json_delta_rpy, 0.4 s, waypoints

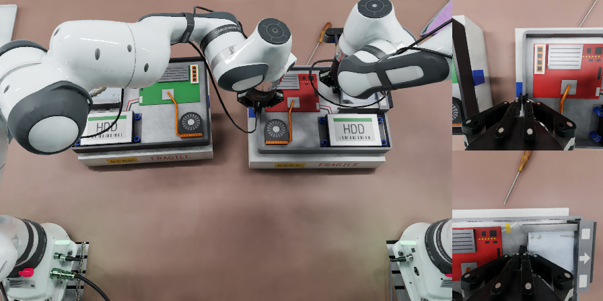R 462 -309 96, 2 -6 -100, 0 -100 6, 0. L 391 -71 100, 0 0 -100, 1 -100 0, 8. Camera -95 19 1042, 35 0 -94, 0 -100 0

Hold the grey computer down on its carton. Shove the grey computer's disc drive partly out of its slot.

{"right": {"position": {"x": -7.0, "y": -52.5, "z": 5.4}, "rotation": {"roll": -0.8, "pitch": 1.2, "yaw": -0.1}}, "left": {"position": {"x": -0.9, "y": 16.3, "z": -2.0}, "rotation": {"roll": 0.3, "pitch": 0.2, "yaw": 0.0}, "grip": 0.00}}
